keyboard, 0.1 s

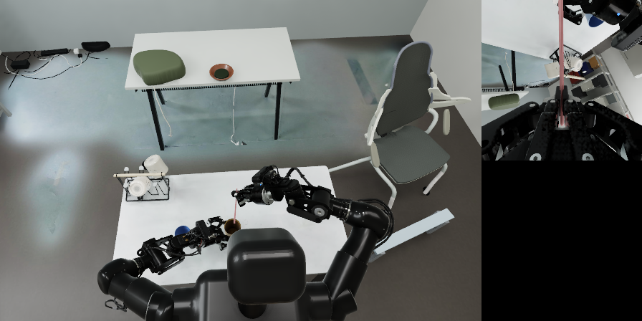R -19 989 486, -72 62 31, -59 -31 -75, 5. L -26 1205 428, 80 43 42, 47 -1 -88, 71. Camera 1308, 0 84 54, 100 0 0

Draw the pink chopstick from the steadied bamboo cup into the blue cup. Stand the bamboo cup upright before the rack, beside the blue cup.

R> a1 f1 s1 x5 L> a23 r6 w14 q3 x41
